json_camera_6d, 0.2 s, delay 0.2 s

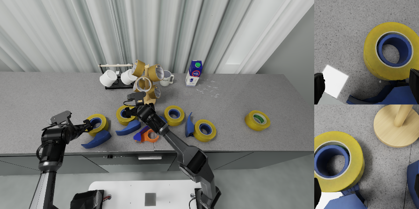R -100 26 744, -23 -6 97, 96 -18 21, 99. L -389 126 660, -26 6 96, 86 -44 26, 99. Camera 783, 4 -57 -82
{"right": {"position": [-0.100, 0.026, 0.744], "rotation": [-0.164, -0.982, -0.096, 0.960, -0.181, 0.213], "gripper": 0.099}, "left": {"position": [-0.389, 0.126, 0.660], "rotation": [-0.439, -0.896, -0.063, 0.859, -0.439, 0.261], "gripper": 0.099}}

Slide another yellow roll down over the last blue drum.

{"right": {"position": [-0.073, 0.055, 0.736], "rotation": [-0.207, -0.978, -0.018, 0.962, -0.207, 0.179], "gripper": 0.100}, "left": {"position": [-0.389, 0.126, 0.660], "rotation": [-0.439, -0.896, -0.062, 0.860, -0.439, 0.261], "gripper": 0.099}}
